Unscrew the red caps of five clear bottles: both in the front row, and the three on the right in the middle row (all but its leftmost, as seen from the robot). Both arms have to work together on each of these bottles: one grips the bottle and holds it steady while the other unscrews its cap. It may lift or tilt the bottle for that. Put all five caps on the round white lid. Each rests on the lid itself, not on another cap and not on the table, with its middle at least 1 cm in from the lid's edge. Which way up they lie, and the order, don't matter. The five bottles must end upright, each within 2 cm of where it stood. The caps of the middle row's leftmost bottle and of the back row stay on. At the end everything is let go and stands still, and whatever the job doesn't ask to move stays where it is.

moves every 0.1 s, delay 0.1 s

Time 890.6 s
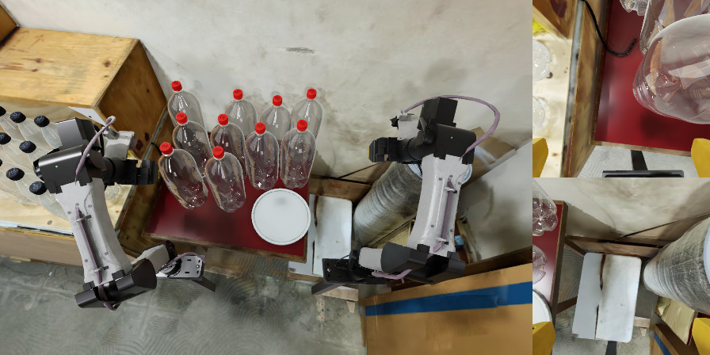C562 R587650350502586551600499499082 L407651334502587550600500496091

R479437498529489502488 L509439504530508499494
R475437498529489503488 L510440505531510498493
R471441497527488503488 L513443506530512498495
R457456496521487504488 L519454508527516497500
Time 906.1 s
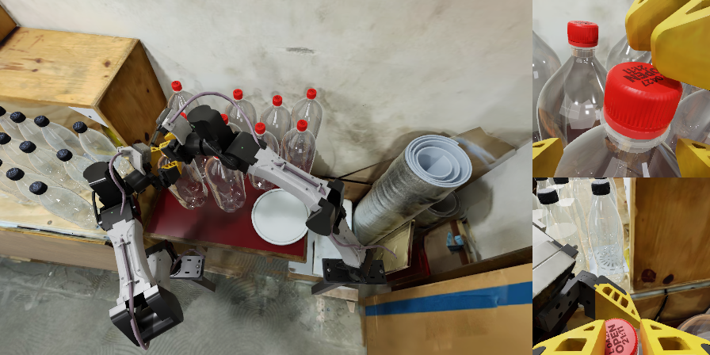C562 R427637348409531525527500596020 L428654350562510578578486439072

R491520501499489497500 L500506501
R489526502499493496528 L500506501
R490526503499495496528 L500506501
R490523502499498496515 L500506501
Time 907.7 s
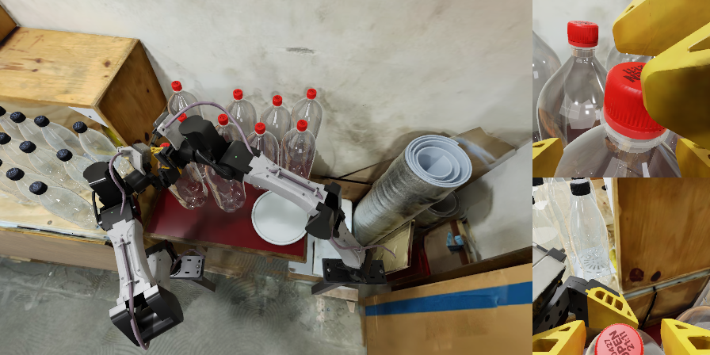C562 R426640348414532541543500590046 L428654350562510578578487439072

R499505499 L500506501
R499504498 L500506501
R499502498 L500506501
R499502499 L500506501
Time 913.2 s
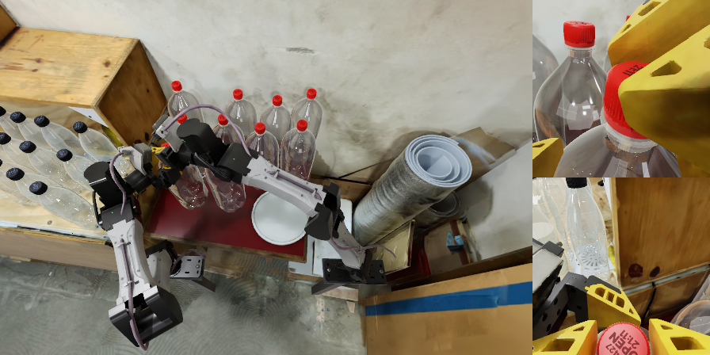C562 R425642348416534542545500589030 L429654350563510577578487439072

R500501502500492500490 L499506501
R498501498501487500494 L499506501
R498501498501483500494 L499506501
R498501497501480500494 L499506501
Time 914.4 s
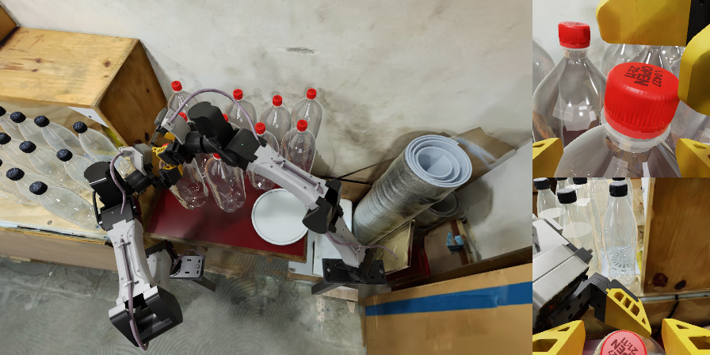C562 R426638346407532518519500598047 L430654350564510576577487437072

R495514502500505498506 L497506503497498499500
R497513505500510498506 L497506502498498499500
R499515505499514497500 L497506502
R500515504498517497500 L498506502
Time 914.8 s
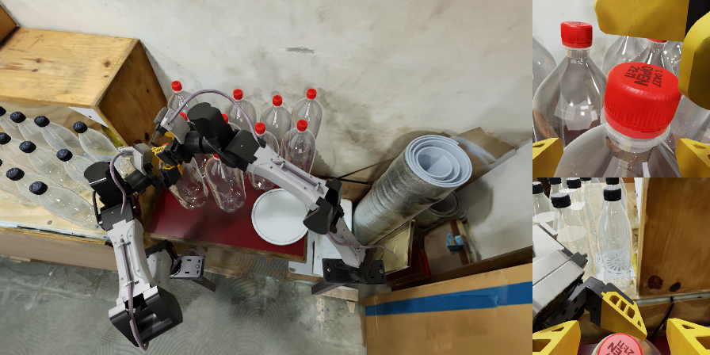C562 R426637347408531523524499597053 L429654350563510577577487438072

R501514504498517497494 L498506502
R501515506498517498494 L498506501
R500516506498514498494 L498506501
R500517506498510497500 L499506501
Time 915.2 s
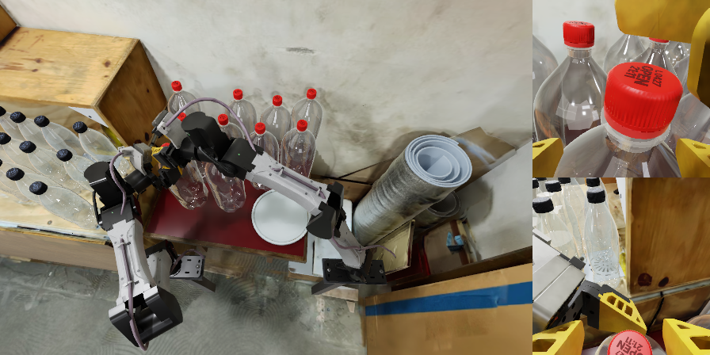C562 R426637346412530536538500593047 L429654350563510577578487439072

R499517505498506497500 L499506501
R499516504499504497500 L499506501
R498517503499502497500 L499506501
R498517502499501497500 L499506501
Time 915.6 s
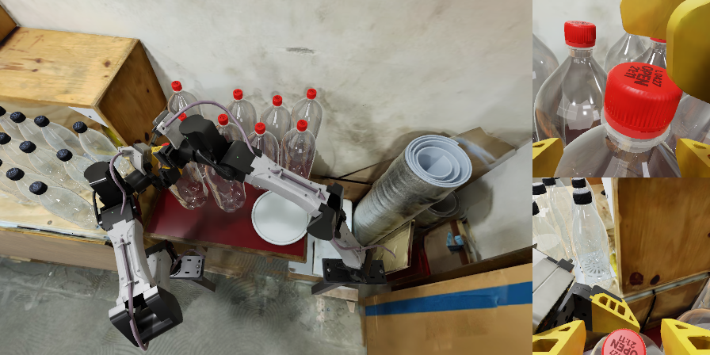C562 R426637347414530542544500590046 L429654350562510577578486439072

R497517501499501497500 L499506501
R497514500499500497500 L499506501
R498508500 L499506501
R498507500 L499506501
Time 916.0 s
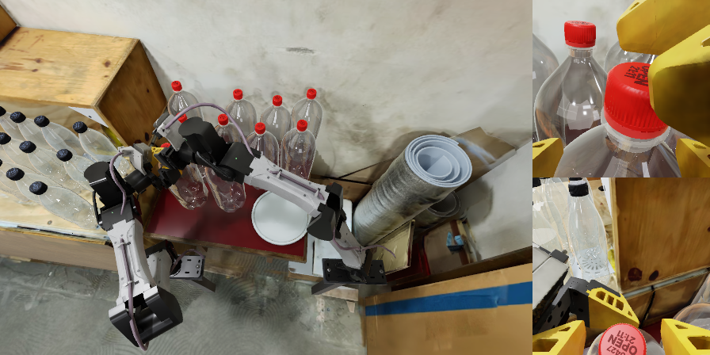C562 R426639348415532542544500590046 L429654350562510577578486439072

R498507501 L499506501
R498507501 L499506501
R498506501 L499506501
R498506501 L499506501
R498506501 L499506501
R498506501 L499506501
R499505500 L499506501
R499505500 L499506501
R499505500 L499506501
R499505501 L499506501
R499505500 L499506501
R499504500 L499506501
R499504501 L499506501
R499502501 L499506501
R499502501 L499506501
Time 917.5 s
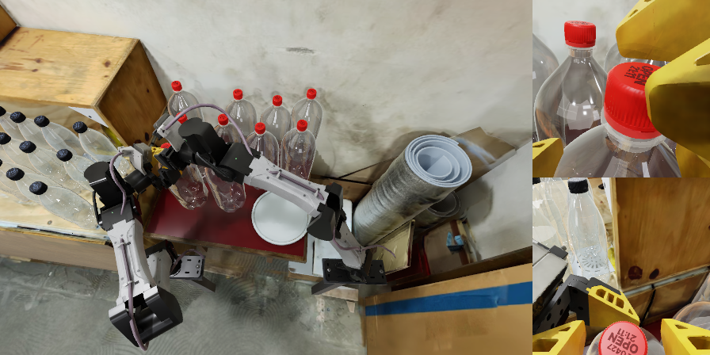C562 R426640347415533542544500590046 L429654350562510577578486439072

R499502501 L499506501
L499506501
L499506501
L499506501
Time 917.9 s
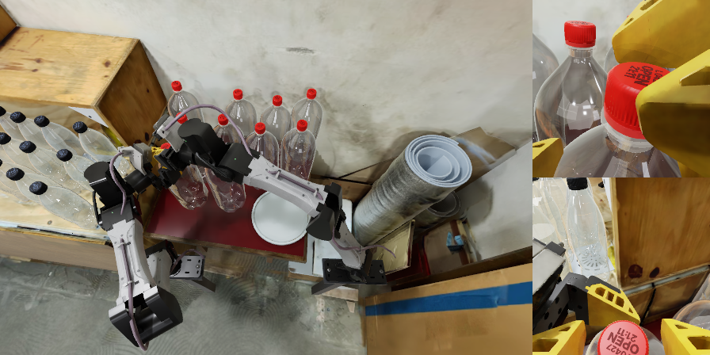C562 R426641348415533542544500590046 L429654350562510577578486439072

L499506501
L499506501
L499506501
L499506501
L499506501
L499506501
R500498500500500501494 L499506501
R500498500500500501494 L499506501
R500499500500500501488 L499506501
R500498499500500501488 L499506501
R501499501500499500488 L499506501
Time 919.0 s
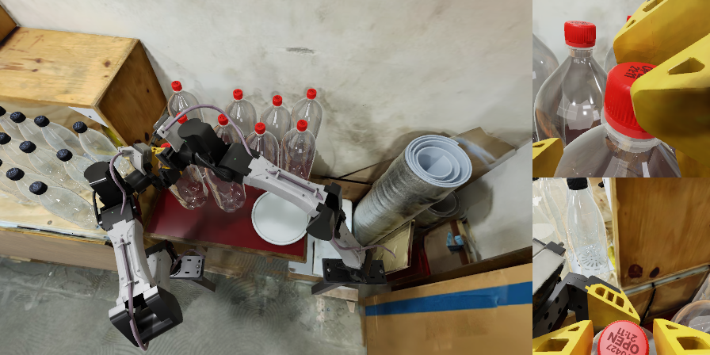C562 R426641348415533542544500590033 L429654350562510577578486439072

R501500503500497500489 L499506501
R500499501500492500490 L499506501
R499499498500487500494 L499506501
R499499498500484500494 L499506501
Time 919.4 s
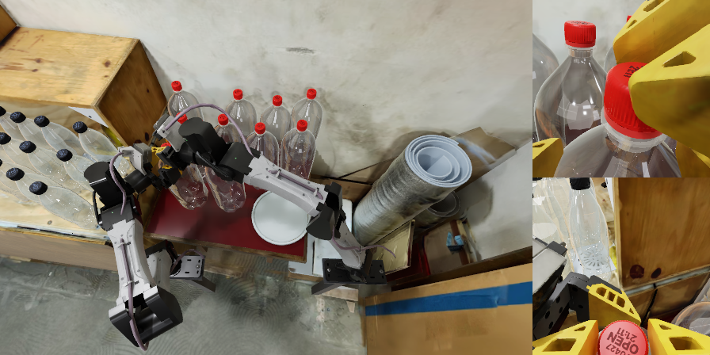C562 R426641348414533539541500591030 L429654350562510577578486439072

R499499497500482500494 L499506501
R499499498500482500504 L499506501
R499499498500483501500 L499506501
R500499499500486501500 L499506501
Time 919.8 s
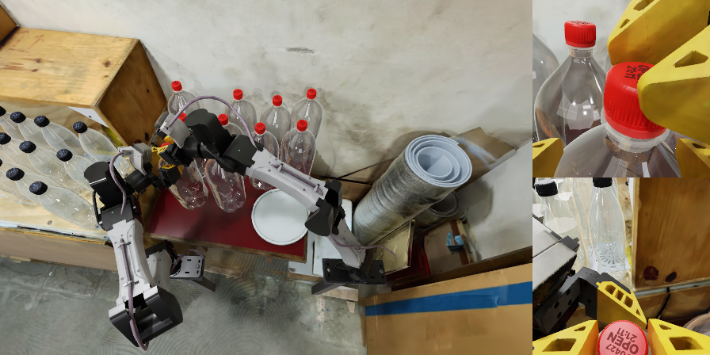C562 R425641347409533525526500596030 L429654350562510578578486439072

R500499499500490501500 L500506500
R501499500500494500517 L500506500
R501499501500497500517 L500506500
R500498500500500500513 L500506500
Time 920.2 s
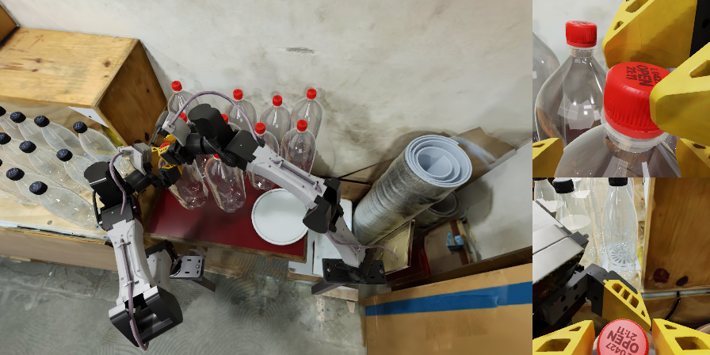C562 R425642347407533517518501598040 L429654350562510578578486439072

R499494498501502501500 L500506500
R500492499501507501505 L500506500
R502492502501512501500 L500506500
R502492501500516501500 L500506500
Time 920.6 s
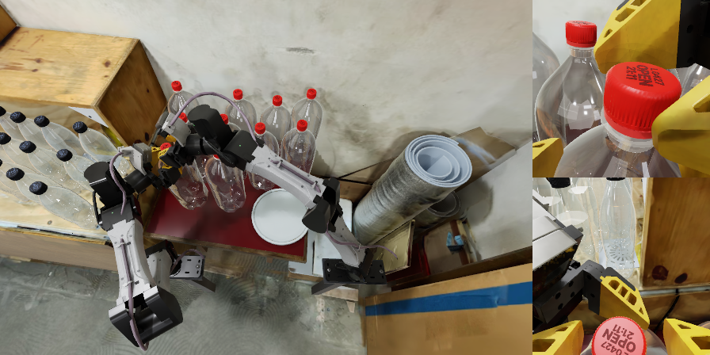C562 R425643348408534519520500598050 L429654350562510578578486439072

R504492500499518501500 L500506501
R506489498500518502495 L500506501
R506489496500517502495 L500506500
R506490494499513501500 L499506500
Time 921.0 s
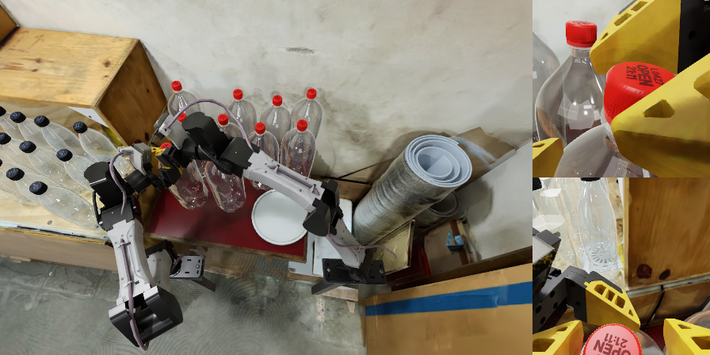C562 R424644349412534533535499594048 L429654350562510578578486439072

R505491494499509501500 L500506500
R505491493499505501500 L500505501
R504492492499503501500 L500505501
R504492492 L500506501
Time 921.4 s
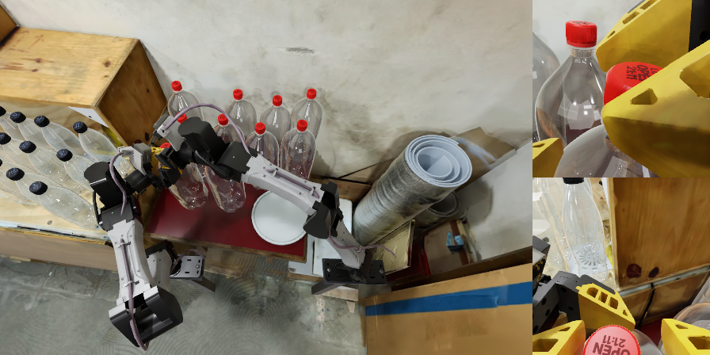C562 R425643350415534541543499590046 L429654350562510578578486439072

R504492492 L499506501
R503492492 L499506500
R502492492 L500506500
R502493495 L500506501
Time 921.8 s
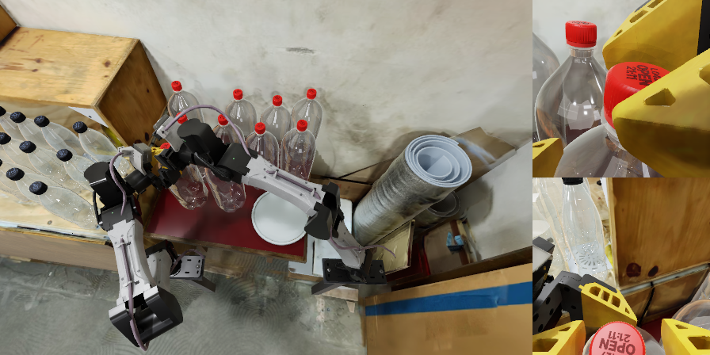C562 R425643348416534542545500590046 L429654350562510578578486439072

R503495500 L499506501
R503496503 L499506501
R503496504 L500506501
R502497504 L499506501
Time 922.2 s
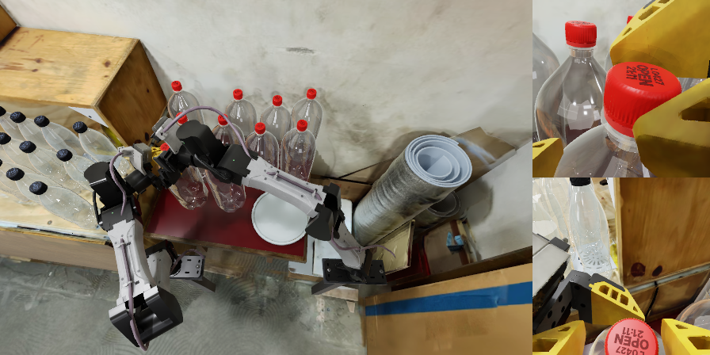C562 R425642347415534541544500590046 L429654350562510578578486439072

R502496503 L499506501
R502497502 L500506501
R501497501 L500506501
R501497500 L499506501
L499506501
L500506501
L500506501
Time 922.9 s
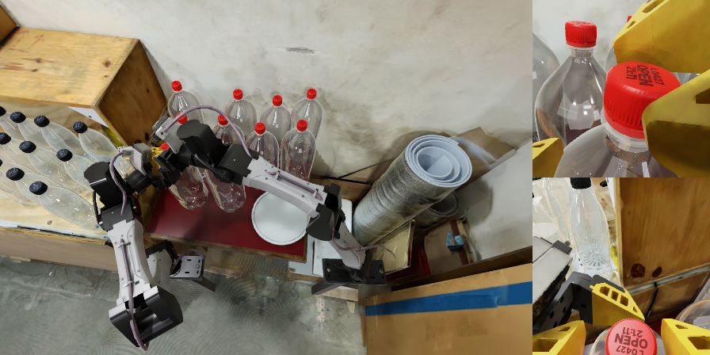C562 R425641347415533541544500590046 L429654350562510578578486439072

L499506501
R500500501500500500494 L499506501
R500500501500500500494 L500506501
R500500500500500501488 L500506501
R499500500500500501488 L499506501
R500500502500498500488 L499506501
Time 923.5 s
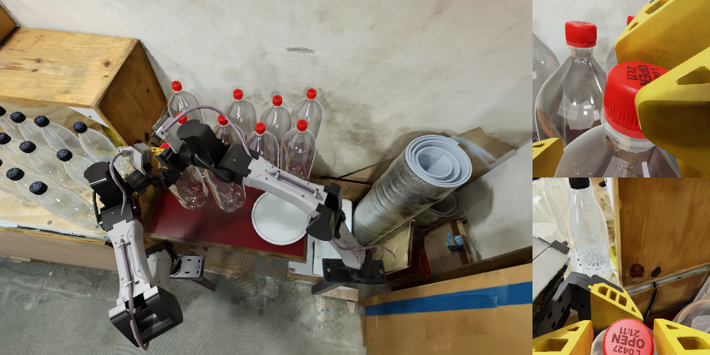C562 R426641347416533542545500590034 L429654350562510578578486439072

R500499504500496500489 L500506501
R498499501500491500490 L500506501
R498499500501487500494 L499506501
R498498499502484500494 L499506501
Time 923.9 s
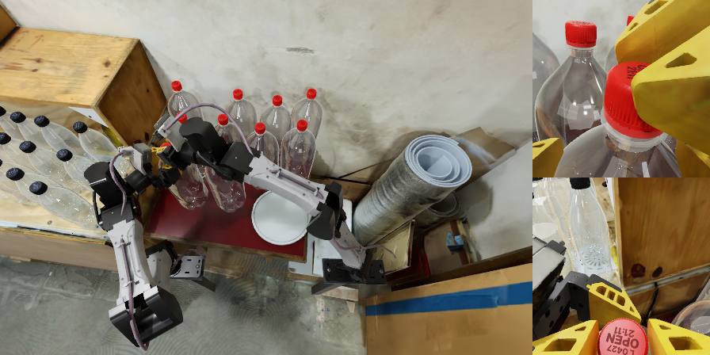C562 R426641348414533538541501591029 L429654350562510578578486439072

R497499499502482500494 L500506501
R497499500502482500504 L499506501
R496501501502483500500 L498506502
R495511503501487498500 L497506502497499499500
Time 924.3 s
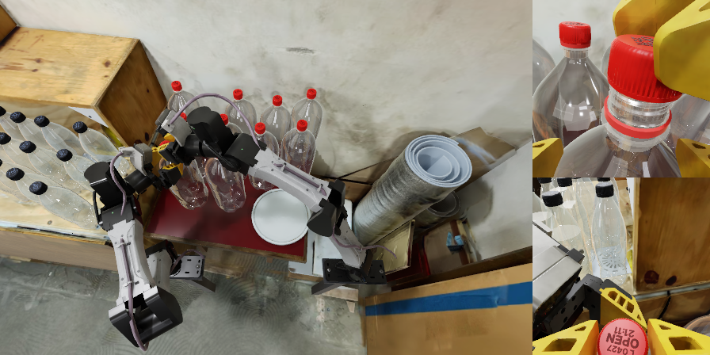C562 R427637347408531525527501596029 L430654350563510577577487438072

R492516503501490498500 L497506502
R490518502500493498500 L497506502
R490515502500495498500 L497506502
R491511503500497499500 L497506502
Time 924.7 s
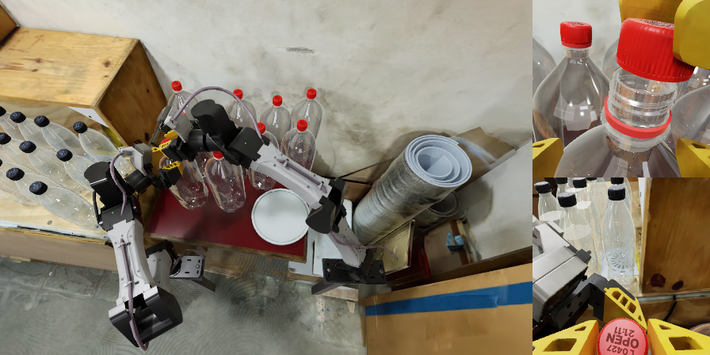C562 R428637347407531518519501598029 L429654350563510577577487438072

R492508505 L497506502
R492511506 L497506502
R492513506 L497506502
R492517506 L497506502
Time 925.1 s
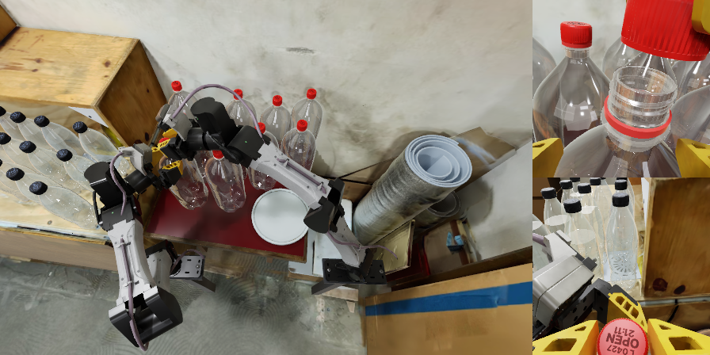C562 R427634346406530517518501598029 L429654350563510577577487438072

R492518506 L497506502
R492518506 L497506502
R492518506 L497506502
R493517505 L497506502
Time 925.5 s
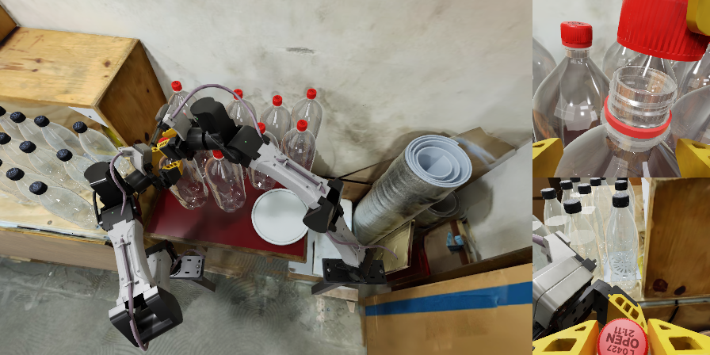C562 R427635347406530516517501598029 L429654350563510577577487438072

R496510503 L498506502
R499504503 L498506502
R499501503 L499506502
R500499502 L499506501
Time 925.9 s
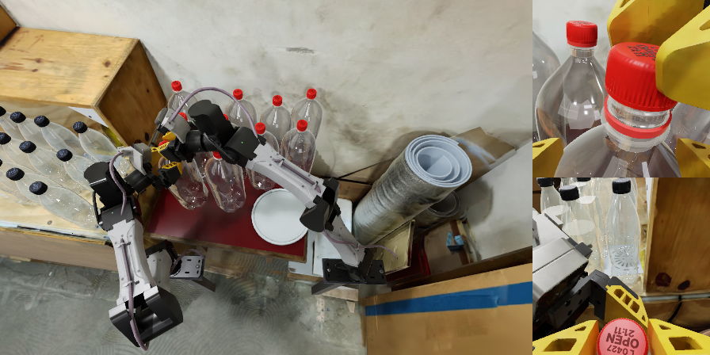C562 R425639347406532515516501599029 L429654350562510578578486440072

R500499503 L499506501
R500500502 L499505501
R500500502 L499505501
R500500502 L499505501
L499505501
R500497501501500502500 L500502501499500500500
R500495501 L500499500500500500500
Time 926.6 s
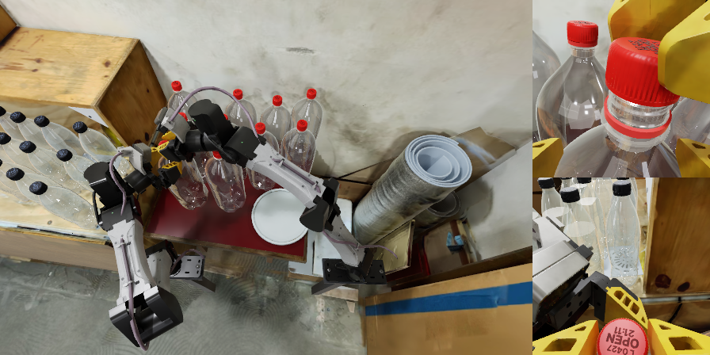C562 R425638347406531515516501599029 L429654350562510578579486440072

R500494501500500503500
R501494500
R501493497500500502500
R501491494499499502500
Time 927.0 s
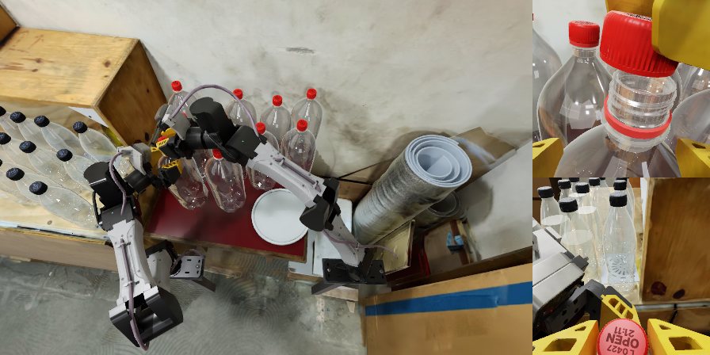C562 R425636349405528516516499599029 L428654350561510578579486440072

R502490492499499503500
R503489490499499503500
R505491487
R508488484498499502500
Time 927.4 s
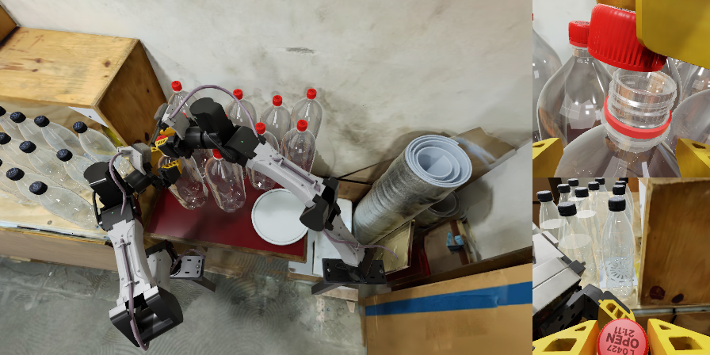C562 R424636349405526516516499599029 L428654350561510578579486440072

R514483485
R518480487
R532473486499501501500
R547467486499502501500
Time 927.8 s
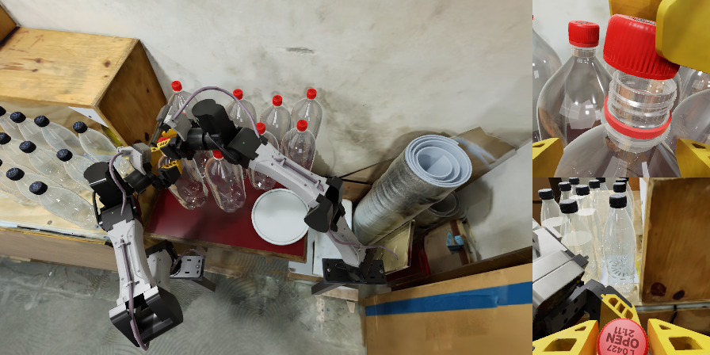C562 R426637348405527516517500599029 L428654350561510578579486440072

R565465486500506500500
R576466487500509499500
R580473486500511498500 L501499500501500501514
R581482486500512497500 L501498500502500501506
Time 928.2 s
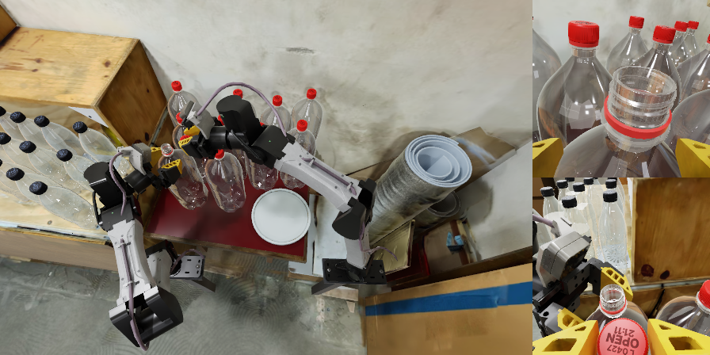C562 R445630346407530522523500597029 L429655350562510578579485440075

R576504488499511496500 L500494501503500502514
R570521490498511495500 L499486501506500504510
R562540491498510495500 L500482501507501505508
R557549491498509496500 L501476500509501505500
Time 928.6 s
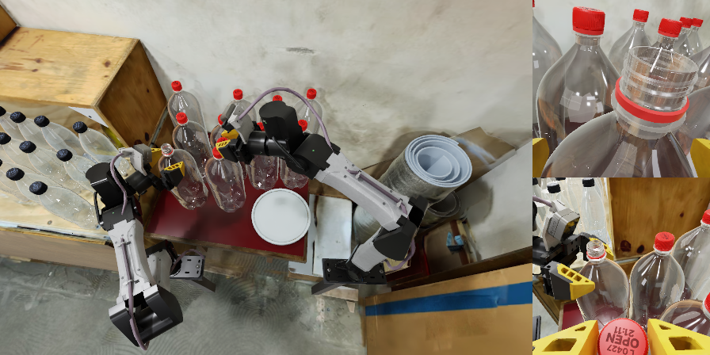C562 R469632344412534532535500594029 L428657351561512578579482441091

R556554490498508496500 L502472499508501505500
R555555490498508496500 L502469499508501505500
R555554489498508496500 L501463499508501505500
R554554489499508496500 L501457499510501506500
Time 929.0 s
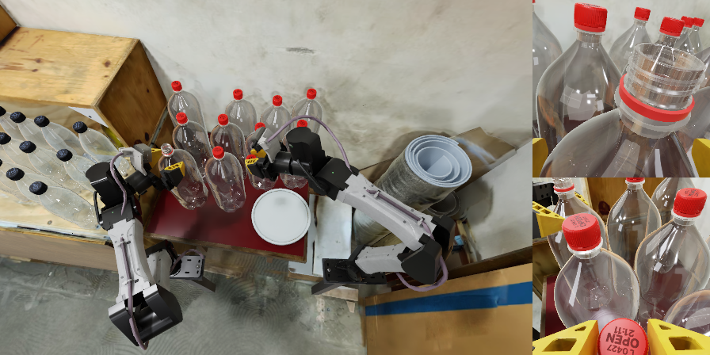C562 R487651343418540540544501590029 L428657351561513578579480442092

R554555489499507496500 L502453499511501506500
R553556489499507496500 L502451498511501507500
R548559490498508496500 L502448498512501507500
R543561490497508496500 L502445499513501509500
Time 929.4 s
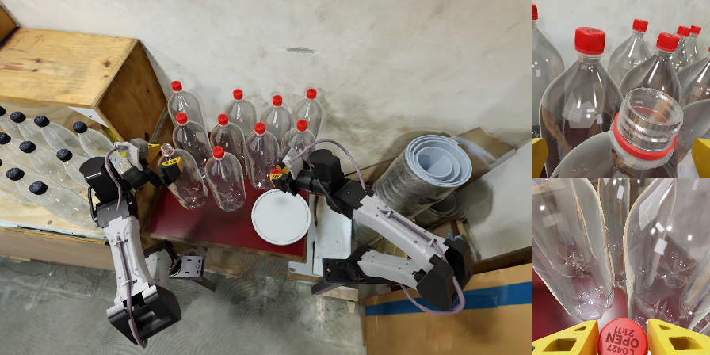C562 R505669343425545549554500584029 L428651351561512578579481442093

R529567490496509496500 L502442498513501511500
R517573490496510495500 L502440498512501513500
R509578491494511494500 L502439498510501514500
R507584491492513493500 L502439498509501514500
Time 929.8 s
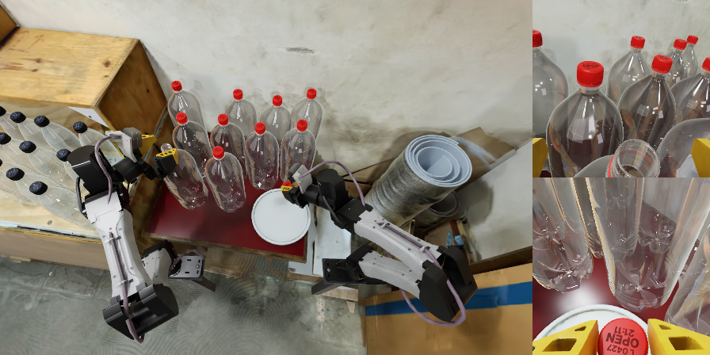C562 R513689343431547555562499578029 L427641351560515578580482442093

R507580491492512494500 L502446498506501512500
R509574490492510495500 L503453496503502510500
R509558491494507496500 L505462495503502509500
R509547489494504497500 L505466496505502508500
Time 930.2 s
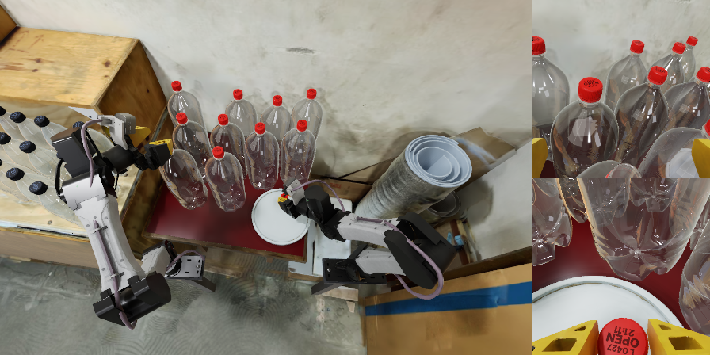C562 R513712343439552560569499572029 L427632351560525576580478445093

R507530488496502498500 L505471496507502507500
R506520488496501498500 L505471495508502506500
R505512488497500499500 L505472495509503506500
R504507490 L505473495509503506500
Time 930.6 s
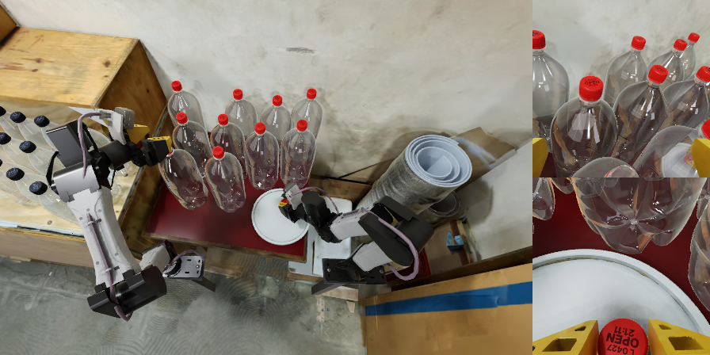C562 R514720343442555560571499570029 L427631352559529575580475446093

R504506489 L505474495510503506500
R504506489 L505474495511502506500
R504506489 L505478495509502505500
R504506489 L505485496506502503500
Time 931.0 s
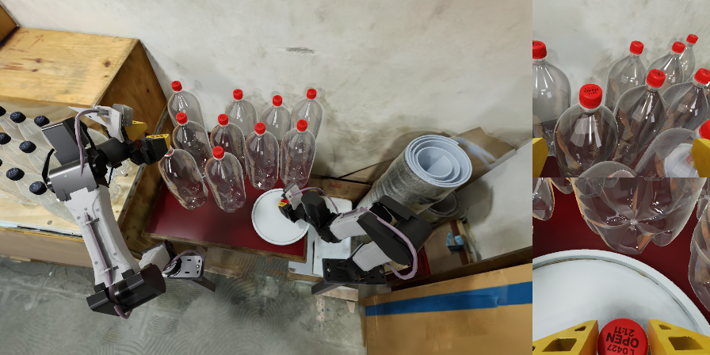C562 R514721342442555560571499570029 L427628351559528576581480444093

R502504491 L503491497504502501500
R500500495 L502496498
R499497499 L502498499
R500496500
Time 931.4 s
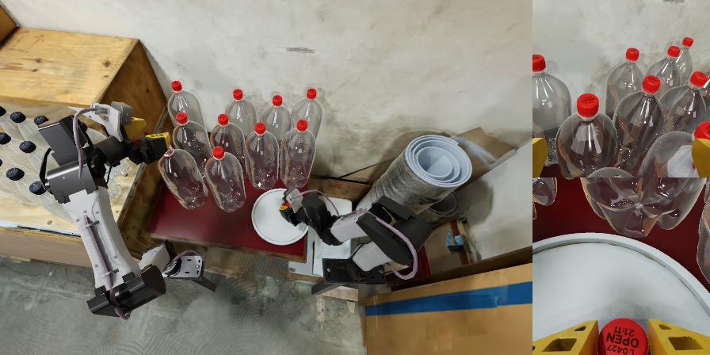C562 R515723340442557558571500571029 L428625351560526576580484442093

R500497500
hold
hold
hold
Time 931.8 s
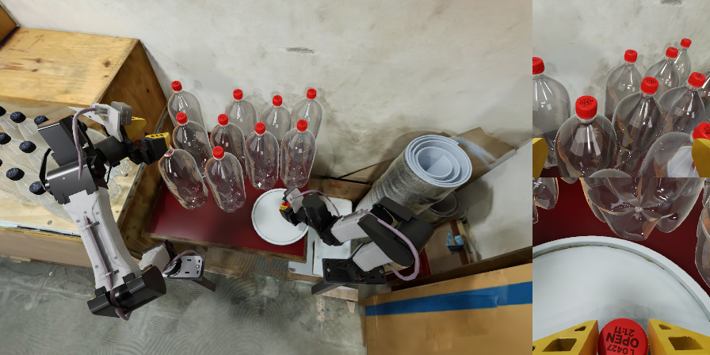C562 R515722340441556559571500570029 L428624350560526576580485442093

hold
R500499500500500500516 L502502500499502501500
R500499500500500500516 L506503499500504502500
R499496501501500501511 L514504498500511504494
R499495501 L521504497500516506494
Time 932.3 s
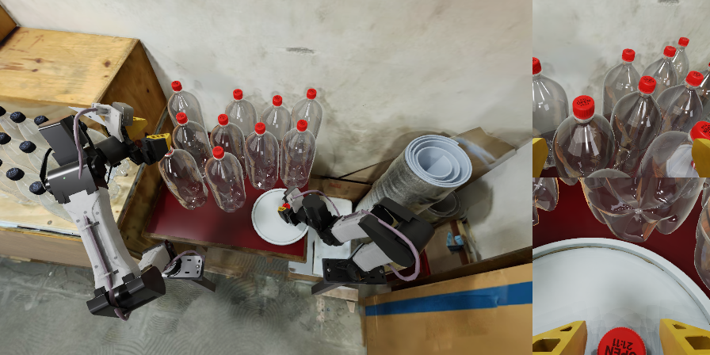C562 R515722340441555559571500570044 L429625350562526574578485440092

R498487502503500503500 L526503497502520508488
R497480503504500504500 L527504497504522509490
R499471500502499501500 L528505497504523509488
R501464498499498499500 L528503496505524509491
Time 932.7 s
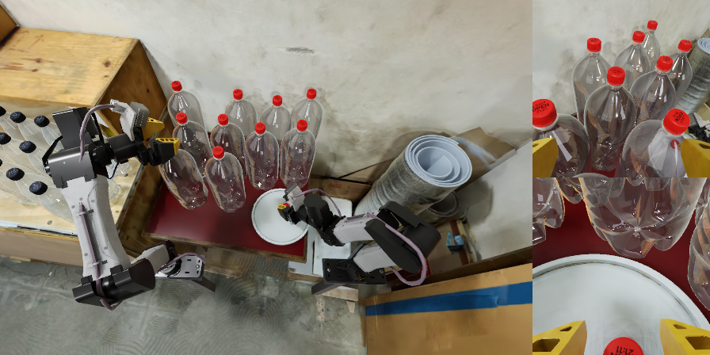C562 R515718340440553560571500570044 L438627348575532559565485425077

R497442498502493501500 L528503496507524508488
R490423499506489504500 L527504497508524508492
R488416493508482506500 L528508497507524508489
R488415489509478507500 L528511497507524507492
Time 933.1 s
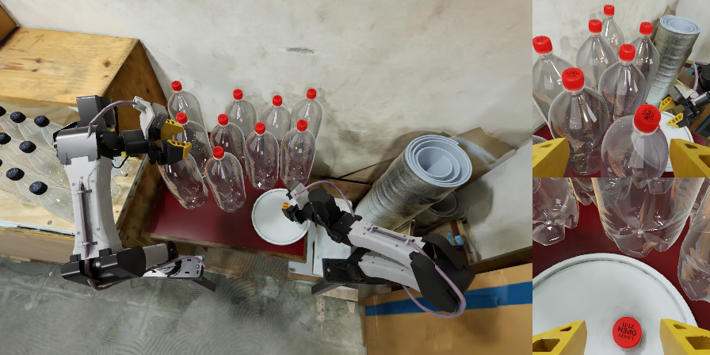C562 R517705336440557555568500574044 L448629346585537538544490411062

R482418490510475508500 L526514497507523506489
R475419491510473509500 L525516497506522506492
R463423495509472508500 L519512498505517505494
R456428498508472507500 L513509500504512504500
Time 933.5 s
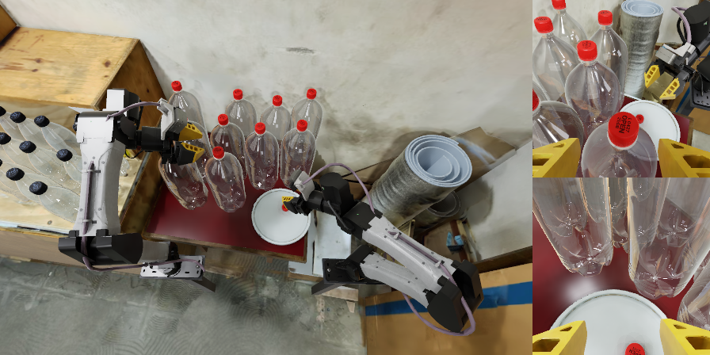C562 R513681334426549546552498586044 L458633344590541517521494402049

R452433501507473507500 L505506501503506503500
R452435502506473507500 L502504501502503502500
R451434501506473508500 L500504501
R451433501506472508500 L500504501
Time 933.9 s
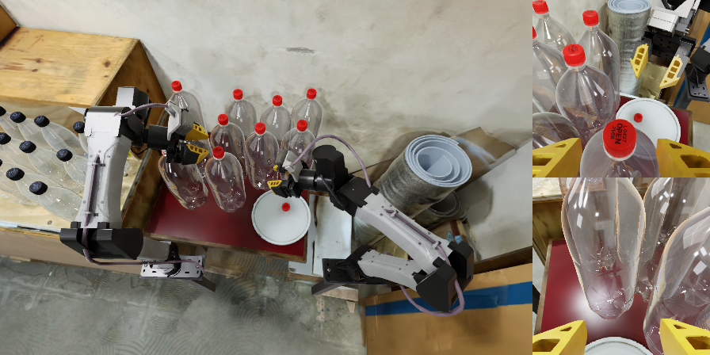C562 R499660337414542530531495595044 L460634344590541512514499401047

R452434500505472508500 L500504500
R453434500505472509500 L500504500
R455442500505473509505 L500503501
R457450500504473509505 L500502502
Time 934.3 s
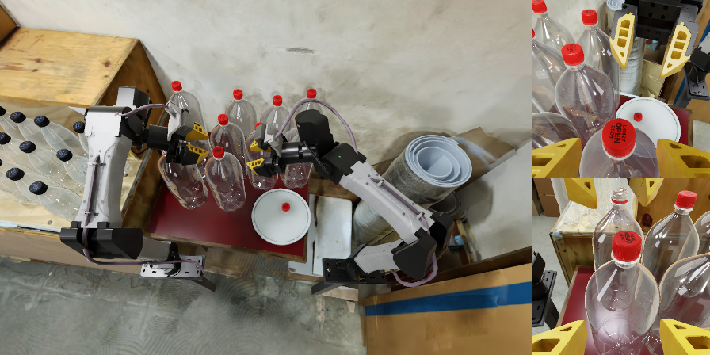C562 R483640341407535511509493599046 L460634344590542512514499401047

R463473504503474506514
R469492508502475505512
R478504507501480503511
R485505505501485503506
